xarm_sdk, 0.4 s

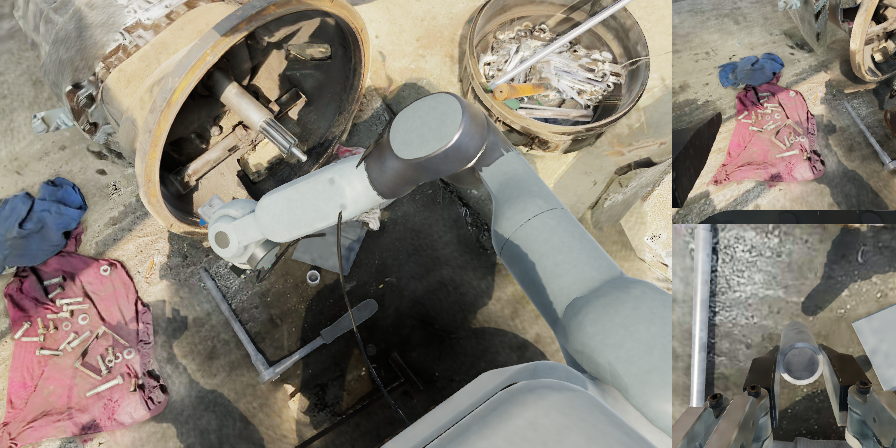R 448 17 111, 3 0 -100, 20 -98 0, 27. L 302 446 541, 74 -32 -59, -39 -92 1, 101. Camera 154 35 1343, 22 -15 -96, -56 -83 0
right.set_servo_cartesian([447.9, 17.2, 111.4, 179.9, -1.9, 11.4])
right.set_gripper_position(225)
left.set_servo_cartesian([301.8, 446.3, 541.3, 179.1, -54.2, -22.5])
left.set_gripper_position(850)

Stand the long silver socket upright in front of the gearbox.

right.set_servo_cartesian([458.6, 28.9, 107.7, 179.9, -2.0, 11.3])
right.set_gripper_position(0)
